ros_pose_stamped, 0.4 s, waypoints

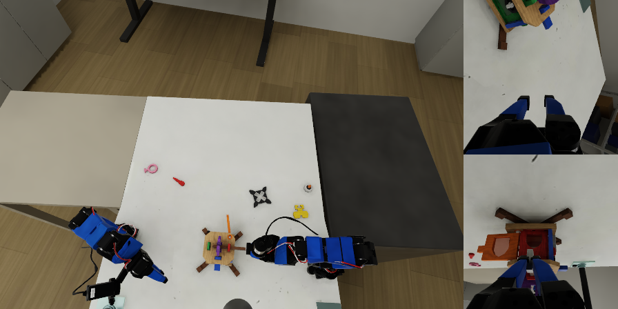R -10 -83 103, -1 67 -74, -100 0 1, 6. L -85 142 150, -34 -66 -67, -41 -54 73, 21. Camera -90 -19 824, 47 2 -88, 8 -100 2
right_pose: {position: {x: -0.0098, y: -0.0827, z: 0.1030}, orientation: {x: -0.660, y: 0.660, z: 0.258, w: 0.251}}
right_gripper: {position: 0.0062}
left_pose: {position: {x: -0.0846, y: 0.1417, z: 0.1499}, orientation: {x: 0.875, y: -0.268, z: -0.070, w: 0.397}}
left_gripper: {position: 0.0213}

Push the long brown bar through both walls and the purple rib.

right_pose: {position: {x: -0.0097, y: -0.0744, z: 0.1030}, orientation: {x: -0.659, y: 0.660, z: 0.259, w: 0.251}}
right_gripper: {position: 0.0000}
left_pose: {position: {x: -0.0853, y: 0.1407, z: 0.1518}, orientation: {x: 0.875, y: -0.268, z: -0.070, w: 0.397}}
left_gripper: {position: 0.0215}
